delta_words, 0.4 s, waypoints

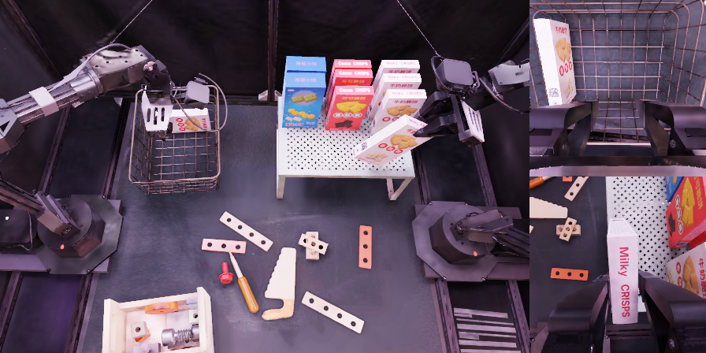R 304 633 424, -64 77 1, 2 0 100, 20. L -232 776 515, 3 100 2, 8 2 -100, 38. Camera 957, 1 90 44, 100 -1 0

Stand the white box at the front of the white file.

R right 0 tipaway 0 close 20 L left 11 down 13 tipnear 2 tipleft 3 open 1
